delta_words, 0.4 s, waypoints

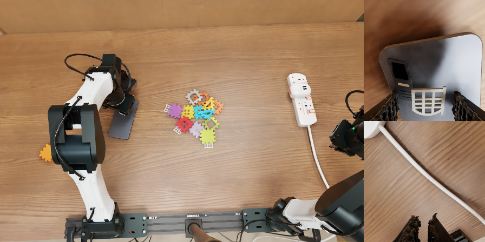R 451 764 186, -1 100 -2, 77 0 -64, 5. L -226 886 357, 0 100 1, 93 1 -37, 46. Camera 908, -1 94 33, 100 1 0

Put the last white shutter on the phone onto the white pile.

R tipaway 0 close 1 L right 1 down 1 near 1 tipaway 0 close 23
